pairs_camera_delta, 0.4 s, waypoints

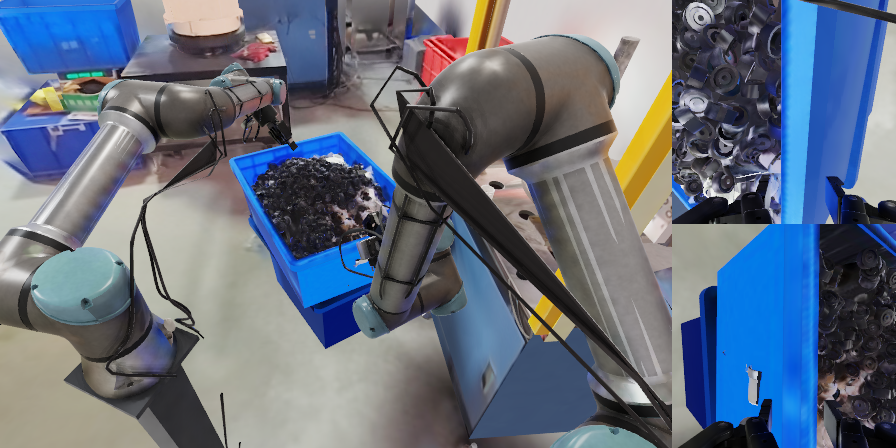R 82 47 982, -32 11 94, -31 -95 1, 47. L -154 -266 1330, 61 75 27, -38 -2 92, 48. Camera 1236, 0 -75 -66

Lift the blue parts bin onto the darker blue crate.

R: position x=-6 y=+2 z=-10 grip=+8 | L: position x=-6 y=-5 z=-2 grip=+8
